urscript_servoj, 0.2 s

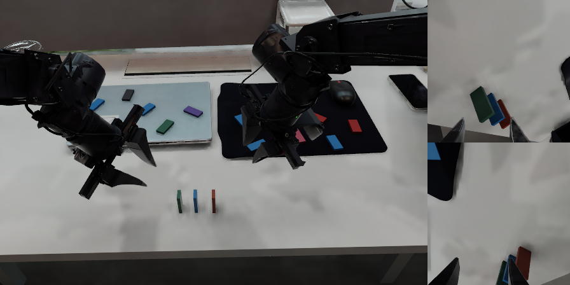R joints 30 106 83 -47 -12 101, 342 -49 91, 15 36 -92, -91 -33 -27, 37. L joints -13 93 62 -44 28 -70, 309 145 85, 10 -51 -85, 78 -50 39, 36. Camera -100 35 520, 74 -2 -68, -5 -100 -3
servoj([0.5314, 1.8504, 1.4496, -0.8234, -0.2135, 1.7651]) # right
rq_move(145) # right
servoj([-0.2323, 1.6164, 1.0891, -0.7625, 0.4931, -1.2190]) # left
rq_move(150) # left

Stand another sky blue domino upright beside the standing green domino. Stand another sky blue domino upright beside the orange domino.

servoj([0.4993, 1.8679, 1.4963, -0.8538, -0.1254, 1.5892]) # right
rq_move(134) # right
servoj([-0.1903, 1.6011, 1.1101, -0.7511, 0.4699, -0.9918]) # left
rq_move(145) # left
